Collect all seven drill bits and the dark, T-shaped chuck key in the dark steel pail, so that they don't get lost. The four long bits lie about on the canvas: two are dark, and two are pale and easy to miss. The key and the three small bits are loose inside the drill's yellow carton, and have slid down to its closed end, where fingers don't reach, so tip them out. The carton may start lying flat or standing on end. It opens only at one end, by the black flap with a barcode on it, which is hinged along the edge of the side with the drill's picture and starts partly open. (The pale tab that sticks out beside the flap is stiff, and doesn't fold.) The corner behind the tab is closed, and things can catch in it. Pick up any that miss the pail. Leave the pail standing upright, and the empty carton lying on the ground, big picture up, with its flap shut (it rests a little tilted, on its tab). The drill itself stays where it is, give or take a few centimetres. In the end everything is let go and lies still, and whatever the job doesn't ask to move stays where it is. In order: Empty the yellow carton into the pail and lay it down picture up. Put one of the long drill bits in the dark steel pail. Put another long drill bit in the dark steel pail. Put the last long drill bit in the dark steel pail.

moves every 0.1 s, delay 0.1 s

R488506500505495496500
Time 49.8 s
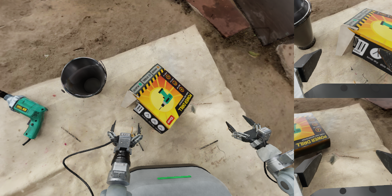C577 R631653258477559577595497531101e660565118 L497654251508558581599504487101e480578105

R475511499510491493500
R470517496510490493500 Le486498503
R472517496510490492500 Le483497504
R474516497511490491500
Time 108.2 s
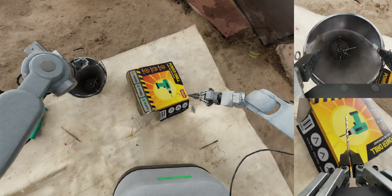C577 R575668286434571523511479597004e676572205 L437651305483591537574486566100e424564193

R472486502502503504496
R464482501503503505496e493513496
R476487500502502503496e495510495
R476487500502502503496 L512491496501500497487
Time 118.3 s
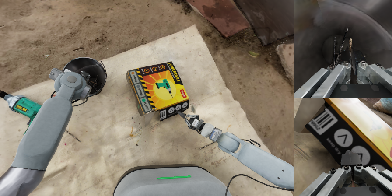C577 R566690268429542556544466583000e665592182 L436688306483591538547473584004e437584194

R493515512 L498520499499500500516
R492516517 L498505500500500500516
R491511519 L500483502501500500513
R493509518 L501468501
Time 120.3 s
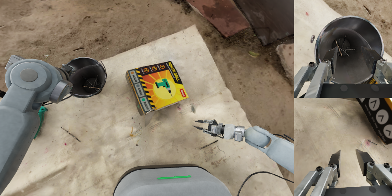C577 R598695245430569518502477597035e681572184 L431646294478591536547477585045e423567181

R525500481496492494511 L488504470499501503500
R525501479495491494509 L486506469499501503500
R526500480496491493506e505490497 L484507467498500504500
R516500489498495496500e503495496 L491505480
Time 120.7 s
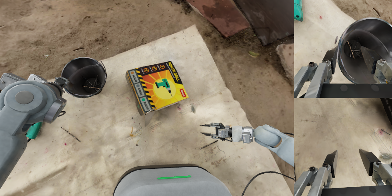C577 R609696236436577505488483598045e684566184 L424648281474590535548481586045e418557173

R515500489497495496500 L493506480499501502500
R522501482496493495500 L489509474500501503500
R528501481496492493500 L485512467499501504500
R516501488497495496500 L493508478
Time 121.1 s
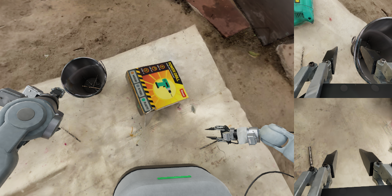C577 R617697231441580497479488597045e685564184 L421651274471589535549483585045e416548170

R515500489497495496500 L494510480498500503500e498489496
R523501482496492494500 L492515477499500504500e498488497
R529501479495491493500 L491520469499501504500
R526500480495492494500 L493522468498501504500
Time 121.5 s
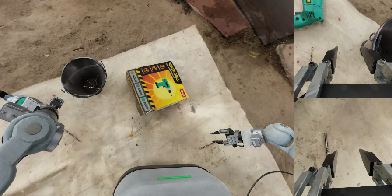C577 R627697223449585485468497595045e686560184 L417657263466588534551486585045e415541169

R527501480496492494500 L496525468498501505500
R528502480495492493500 L498526470499501504500
R516501488497495496500 L501529469499501504500
R505500499 L500529472499501504500e504521487
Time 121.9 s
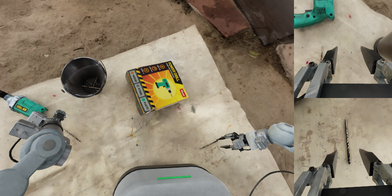C577 R637698215458588476458505591045e687559185 L415666252460585534553491584045e415541167

L502530470499501504500
L499517482
L501519481499500502500
L500522479500501504500
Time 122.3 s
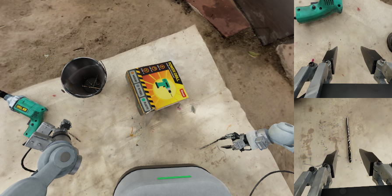C577 R637698216458588476458505591045e687558185 L415674245456583535555494584045e417549162

L504530470499501504500
L502519480
L501519480499500502500
L500522479501501504500
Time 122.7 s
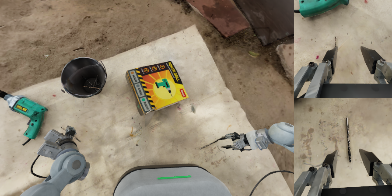C577 R637698216458588476458505591045e687558185 L416682237452580536556496583045e419556159

L504528471499501503500
L502519479e509515485
L500513486500501502500e509513484
L499512487
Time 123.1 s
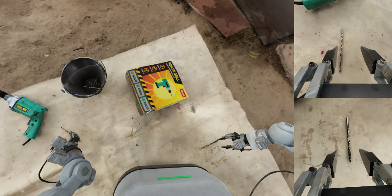C577 R637698216458588476458505591045e687558185 L417690229450579536558499582045e423562154

L500513485500500502500
L500510488
L502510489500500501500
L501507493e507508488
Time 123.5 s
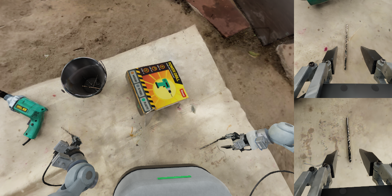C577 R637698216458588476458505591045e687558185 L417694225449577537558500582045e425565151

L501507492e508508487
L499505493500500501500
L499504495
L501506494
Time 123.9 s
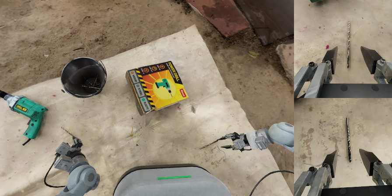C577 R637698216458588476458505591045e687558185 L418697222448577537558500581045e428568147

L501504495
L500502497e505504492
Le504503493
hold
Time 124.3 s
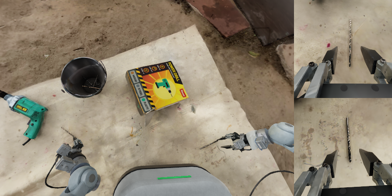C577 R637698216458588476458505591045e687558185 L418698221448577537558501581045e429569146

hold
hold
R498510499500499500476 L500510504501502501475
R496518499500499500476 L500519506501503501475
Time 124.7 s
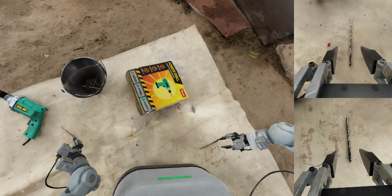C577 R637699216458588476458505590041e687559185 L418698221448576538559500581041e429570146

R494519500500499500483 L501522504499502500482
R498514500500499500495 L499515504499502500495
R498511501 L499511504e509511497
R499510500 L499511501e510511495
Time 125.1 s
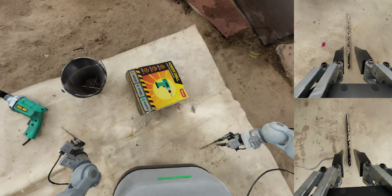C577 R636705215459588475456505590021e684564186 L418705223449576539562501579020e433575146

R499509500 L498509501
R499508500 L497507501
R499507500 L499506504
R498507500 L500507502
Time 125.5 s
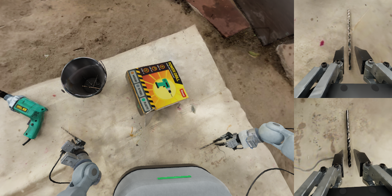C577 R635709215459588475456505590021e683567187 L417709224449576539561501579020e436578145

R499507500 L500508502
R499506500 L501506501
R500506499 L501503501
R500505499 L502501501
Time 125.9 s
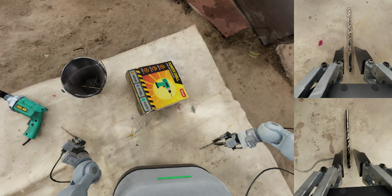C577 R635710215458587475455504589021e682568187 L417711224449576539561501579020e437580145

R500505499 L502501501
R500505499 L502500501
R500505499 L502500501
R500505499 L502500501
R500505499 L502501501
R500505499 L502501501
R500505499
R500505499
R500505499
R500505499
R500505499
R500505499
R500505499 L500502500
R500505499 L500504500
R500505499 L500503500
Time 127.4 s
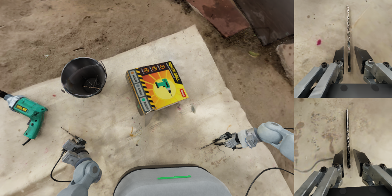C577 R635710215458587475455504589021e682568187 L417712224449576540562501579020e437580146

R500505499 L500502498
R500505499 L501502497
R500505499 L501502497
R500505499 L501502497
R500505499 L501502497
R500505499 L501502497
R500505499 L501502497
R500505499 L501502497
R500505499 L501502497
R500505499 L501502497
R500505499 L501502497
R500505499 L501502497
R500504499500501498479 L501503497500500500480
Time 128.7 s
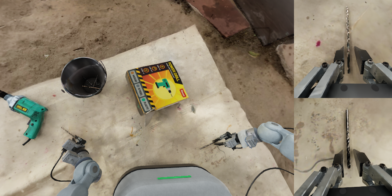C577 R635710215458587475455504589021e682568187 L417712225449576540562501579019e437581146

R500503499500501498479 L502503496500499500480
R500500500500500500488 L500500500500500500489
R500500500500500500495 L500500500
R501500500500500500495
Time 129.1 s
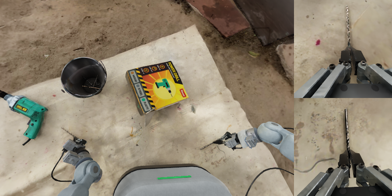C577 R635709215458587475455505589006e682568187 L417712225449576540562500579004e438581146

R500500500500500500495
R500500500500501499495
L500500499499499500496
R499490500 L500490499
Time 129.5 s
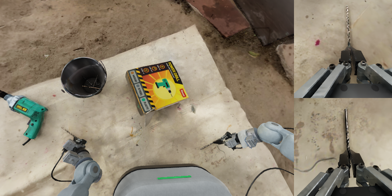C577 R635709215459588475456505590006e683567187 L417712224449576540562501579004e436580145

R499480500 L500480500
R498465501 L499464501
R496455501 L500454501
R496470501 L502470503
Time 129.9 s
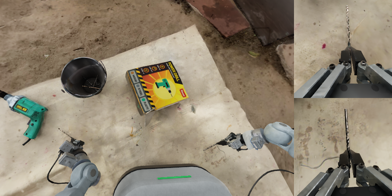C577 R636700215460588475457506590006e686561185 L416702224448576539561502579004e433575145

R494490501 L503490503
R495499500
R498500500 Le502501496
R498500501 Le502501496
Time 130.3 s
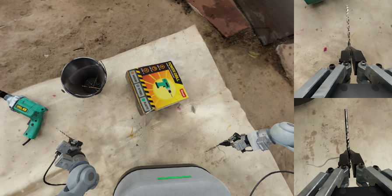C577 R636695215459588475456505590006e688556184 L417697225449576539562501579004e430570145

R498500501
R498500500
hold
hold
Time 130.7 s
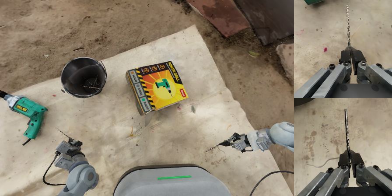C577 R635695215459588475456505590006e688556184 L417697225449576539561501579004e430570144

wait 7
R490496507502501502495 L501490510501496497496
R480492512503502503495 L501479521502492494496
R476490514504501504495 L499471531504491493496
R476489515504501504495 L500471531504491493496
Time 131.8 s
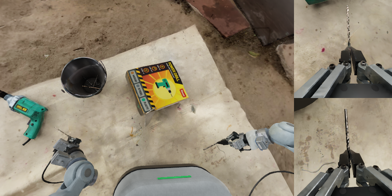C577 R629692219455587479458500591006e688556184 L417691230450579536553495585004e429568145

R476489516504501504495 L502472530503491493496
R476489516504501504495 L503472530504491493496
R476489516504501504495 L502471532504491493496
R476489516505501504495 L503472530503491493496e501504504
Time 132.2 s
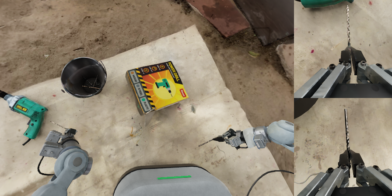C577 R619688225450585484460493591006e688556184 L418681240455583531539487591004e427566148

R476489516505501504495 L502471531504491494496e502506503
R477489515504501504495 L504472529505491493496
R476489517504501504495 L504472528504491492496
R477489517505501504495 L503472527504491492496
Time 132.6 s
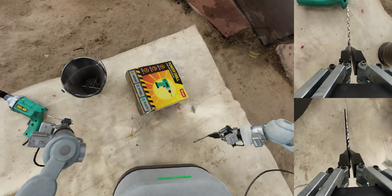C577 R611684230446583490462486591006e688557185 L419672249458586529527481594004e427568149

R477488516505501504495 L502469528504492493496
R477489515504501503495 L503469526504492493496
R476488516505501504495 L502467528505492493496
R485492510503500503495e498506497 L501479518503495496496
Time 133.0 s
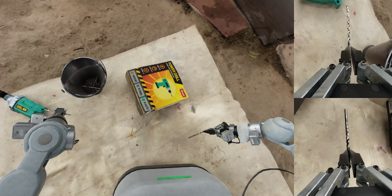C577 R600679238440580497465477591006e687558185 L421660259466590528510474596004e427570153

R487493509503500502495e498507497 L502480518503495495496e502506508
R481491513504501503495 L505477520503493492496
R476488515505502504495 L503469527505491493496
R476488516505501504495 L506472528504491492496
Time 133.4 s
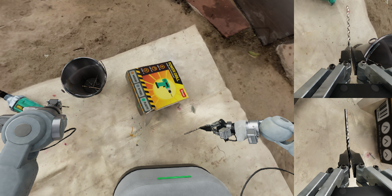C577 R594676242438578502467472590006e686561185 L422652265470591529501470595004e427572157

R476488516504501504495 L511475529504492491496
R478489516504501503495 L509478528505492492496e495497521
R478488516505501503495 L513483527504493491496e495495521
R477487516505501504495 L513484528504493492496
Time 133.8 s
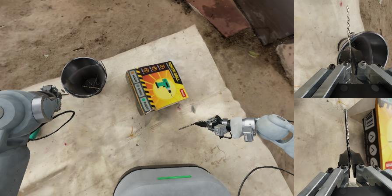C577 R583671249433574508471464589006e685564186 L428642277480593531484465592004e427574166

R477487515505501504495 L515485529504493492496
R478488516505502503495 L519488529504494492496
R477488516505501503495 L520489529504494492496e502503525
R477487516505501504495 L522490529503494491496e502501525
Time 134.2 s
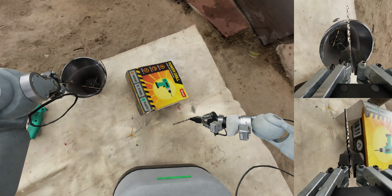C577 R574665255430570514475457587006e683567187 L436637288488593535470463588004e429578175

R478487516505501504495 L519490529503494493496
R478488516505501503495 L522492529503494492496
R477487516505501503495e491515500 L522494528503494492496
R475485517505502504495e490517500 L519501526503495494496
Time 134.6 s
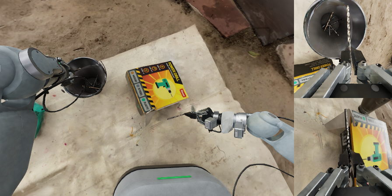C577 R564660261427565521479450584006e680572188 L444634300495592539458463583004e432581184

R473485517505502505495 L518509523502496494496
R479489513504501504495 L513511516501497495496
R480488514505501503495 L505519510501498498496
R477487518506502503495 L503530507501498499496
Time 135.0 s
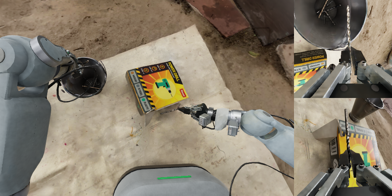C577 R555655267424559526485444581006e676578189 L449638308498591542453463580004e438586189

R478487515505501504495 L503531502
R479488514504501504495 L500532499
R479487517505502503495 L497533501
R479487515505502503495 L498534498
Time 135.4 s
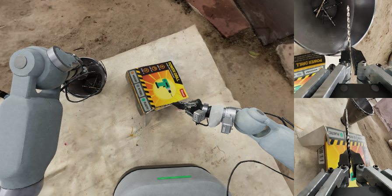C577 R545649273421553532490438578006e672583191 L449651309499591542452463579004e442591189

R479487515505501503495 L498534498
R477486516505501504495 L498536499e518515499
R479488515504502503495 L499535498e518515499
R480490514504502503495 L498534499
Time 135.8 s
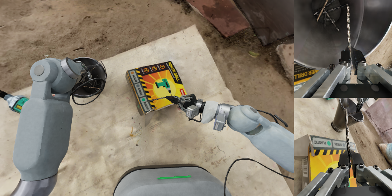C577 R537644278420547537495433574006e667587193 L449663309499591542452463580004e447595188

R477487516505501504495 L494534500
R479489514504501503495 L497533498
R479489514504502503495e482514504 L498534498
R477489515505502503495e480515504 L498537499
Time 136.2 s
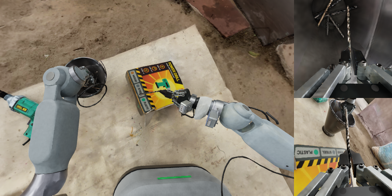C577 R527638285418539542501428569006e660593196 L448677309499591542452463579004e452599188

R479489514504502503495 L498534499
R479488515504502503495 L498517499499500500516e510505504
R476486518506502504495 L499504501500500500516e506503502
R480489513505501503495 L500498503500499499513
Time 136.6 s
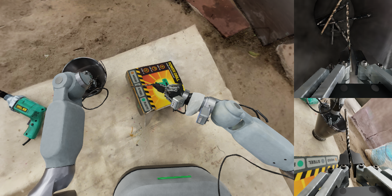C577 R519632290418533547506424565006e654597198 L448686308499591541452464580011e455601189

R482492511503501502495 L500484502
R480490513504501502495 L501469502
R477488514505501503495 L499459504
R488495508502501502495 L500476502
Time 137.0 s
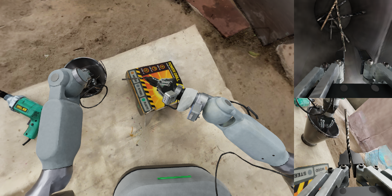C577 R509626297417525551512420559006e647601202 L448676308499592540451465580019e453600189

R496501502 L501477501501500500521
R500502500 L502471498500500500521
L500460502501500501515
L500475503e499500500
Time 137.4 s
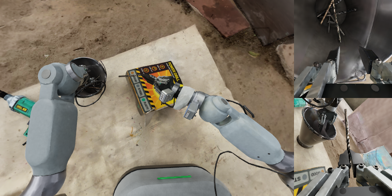C577 R508626297417524551513420559006e644601202 L449667308499592540451465580037e451598188

L501475503502501500500e501500500
L505469499
L502463500501501500500
L507465498503504501500
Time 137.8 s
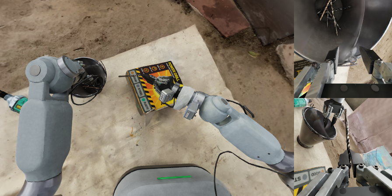C577 R508626297417524551513420559006e644601202 L450656307500591540452465580040e449597187

L512465495504506501500
L513471492503505501500
L516474490503506501500
L521475487504509501500
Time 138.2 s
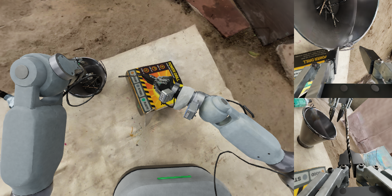C577 R508626297417524551512420559006e644601203 L455644305502590544458461582040e445594184

L522475486505510501500
L522476485505510501500e485489482
L524477484505510501500e483486482
L523478484505510502500
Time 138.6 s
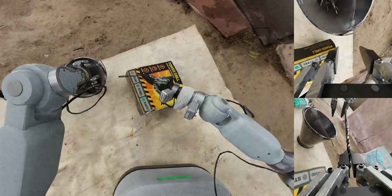C577 R508626297417524551512420559006e644601203 L464634299507587549469455584040e441592178

L525479483505510501500
L525478483505510501500
L525479483505511501500e490489485
L527481484505510501500e490489488
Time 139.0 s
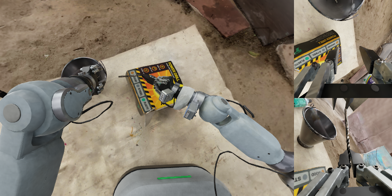C577 R508626297417525551512420559006e644601203 L474626293514584553483449584040e438588171

L527483485504509502500
L529484486504509501500
L532488489503507501500
L532492493502504500500
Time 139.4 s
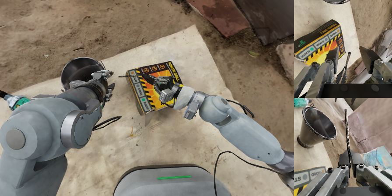C577 R508626297417525551512420559006e644601203 L486619287519580556495443582040e436586169

L527495496501503500500
L520502502
L516507506
L513508505e500500508
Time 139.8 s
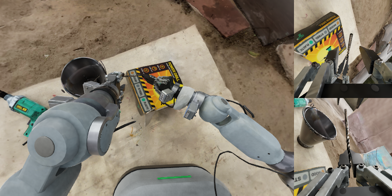C577 R508626297417525551512420559006e644601203 L495619287520580557497443582040e437587171

L506508506e498498505
L502508506
L500508506
L501507505
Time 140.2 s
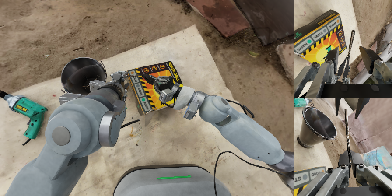C577 R508626297417525551512420559006e644601203 L497622289520580557497443582040e437588173

L500507505
L500506505
L500506505
L501504504
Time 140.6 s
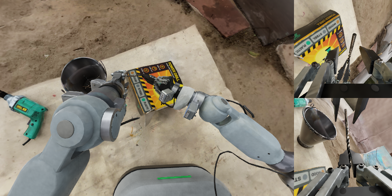C577 R508626297417525551512420559006e644601203 L497624291520580557497443582040e438589174

L501502502
hold
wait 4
L500500503
L500501505
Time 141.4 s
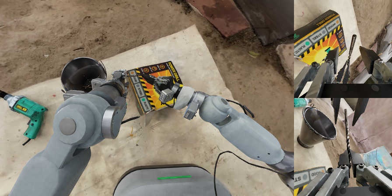C577 R508626297417525551512420559006e644601203 L497625292520580557497443582040e438589175

L500501503500500500460
L500501501500500500460
L501500500500500500472
L500500500500500500492
